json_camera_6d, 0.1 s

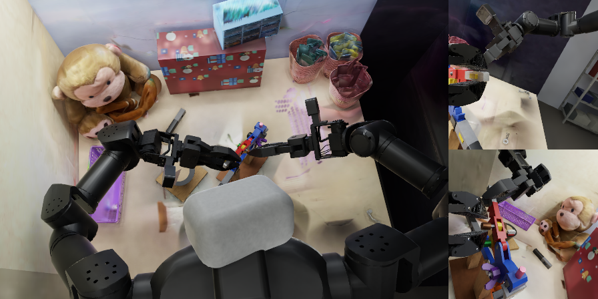R 89 7 1126, -91 13 40, 37 -19 91, 20. L 36 36 1092, 96 21 18, -28 68 67, 16. Camera 1266, -2 -35 -93
{"right": {"position": [0.089, 0.007, 1.126], "rotation": [-0.197, -0.972, -0.125, 0.368, -0.191, 0.910], "gripper": 0.020}, "left": {"position": [0.036, 0.036, 1.092], "rotation": [-0.016, 0.699, -0.715, -0.277, 0.684, 0.675], "gripper": 0.016}}

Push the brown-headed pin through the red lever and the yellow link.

{"right": {"position": [0.091, 0.013, 1.129], "rotation": [-0.206, -0.972, -0.113, 0.373, -0.184, 0.909], "gripper": 0.028}, "left": {"position": [0.036, 0.036, 1.092], "rotation": [-0.016, 0.699, -0.715, -0.275, 0.685, 0.675], "gripper": 0.016}}
